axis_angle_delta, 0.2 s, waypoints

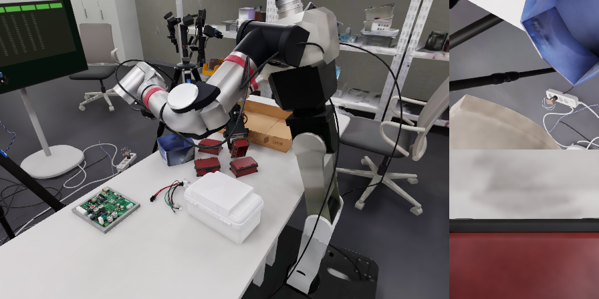R 214 -38 79, -50 46 -73, -68 -74 0, 73. L 405 245 325, 36 -65 -67, -2 71 -70, 45. Camera -332 924 745, 46 -71 -53, -84 -54 0

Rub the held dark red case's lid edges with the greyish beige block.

right position: 0.0 0.0 -0.3; rotation: -0.48 -0.13 0.87 0.1; gripper: 3.2
left position: 0.0 0.0 0.0; rotation: -0.47 -0.69 -0.55 0.1; gripper: 0.0
